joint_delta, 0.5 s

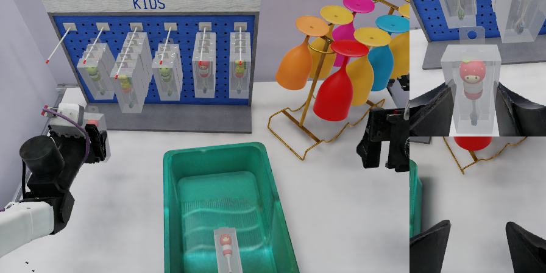R joints -4 49 61 -45 -8 -4, 257 -298 274, 84 8 -53, 9 -100 -1, 65. L joints 4 74 23 47 9 2, 387 298 175, 99 -11 -7, -11 -99 -2, 47. Camera -122 -4 751, 65 5 -76, 2 -100 -4

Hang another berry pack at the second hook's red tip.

R500500500500500500501 L502623585712464469488
